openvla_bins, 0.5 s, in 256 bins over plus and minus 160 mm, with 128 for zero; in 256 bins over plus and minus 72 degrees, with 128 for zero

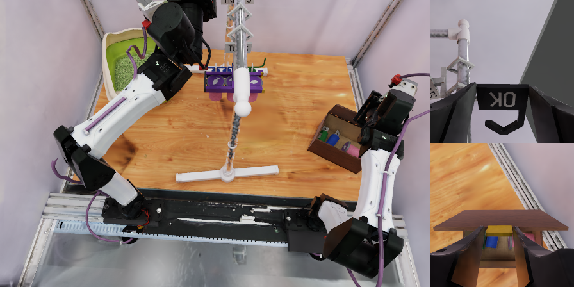R 478 -92 813, 45 -49 75, 86 45 -22, 34. L -18 -366 568, 1 -98 18, -16 -18 -97, 68. Camera 921, 1 -46 -89

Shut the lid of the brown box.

111 168 147 126 126 129 87 128 128 128 128 128 128 150
